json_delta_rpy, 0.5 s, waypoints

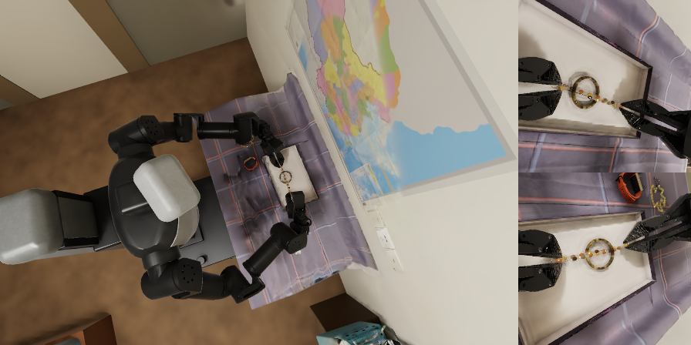R 498 -65 31, 15 63 -76, 97 -22 0, 6. L 496 89 36, 20 -62 -76, -96 -29 0, 6. Camera 294 -182 1309, 7 21 -98, 95 -32 0

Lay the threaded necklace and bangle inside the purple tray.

{"right": {"position": {"x": 1.2, "y": -0.7, "z": 0.0}, "rotation": {"roll": -0.3, "pitch": 0.1, "yaw": 0.0}, "grip": 0.30}, "left": {"position": {"x": -1.6, "y": 1.4, "z": -3.1}, "rotation": {"roll": 0.4, "pitch": 0.3, "yaw": 0.3}, "grip": 0.30}}
